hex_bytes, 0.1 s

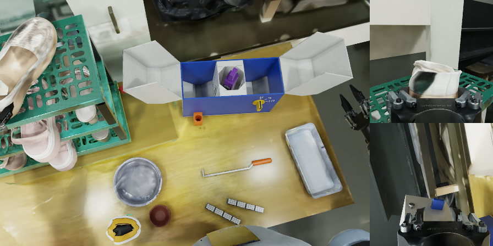R 508 947 369, -32 14 94, -17 96 -20, 50. L -418 673 259, 34 24 91, 93 1 -36, 85. Camera 1178, 0 96 27, 100 0 0

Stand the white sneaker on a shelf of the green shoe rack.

80080080080080080083B800800800800800800855
